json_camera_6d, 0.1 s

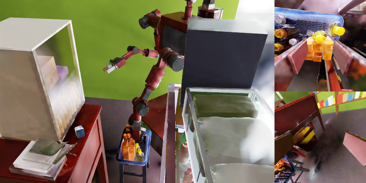R -239 -168 1693, -77 59 -23, -43 -22 87, 92. L -3 294 1350, -1 83 56, -6 56 -82, 45. Camera 1481, 0 -83 -56
{"right": {"position": [-0.239, -0.168, 1.693], "rotation": [-0.462, -0.779, -0.424, -0.432, -0.221, 0.875], "gripper": 0.092}, "left": {"position": [-0.003, 0.294, 1.350], "rotation": [0.998, 0.040, -0.043, -0.058, 0.563, -0.825], "gripper": 0.045}}

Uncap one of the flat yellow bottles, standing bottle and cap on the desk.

{"right": {"position": [-0.241, -0.166, 1.695], "rotation": [-0.462, -0.779, -0.424, -0.431, -0.221, 0.875], "gripper": 0.091}, "left": {"position": [-0.001, 0.314, 1.367], "rotation": [0.998, 0.042, -0.044, -0.060, 0.563, -0.825], "gripper": 0.044}}
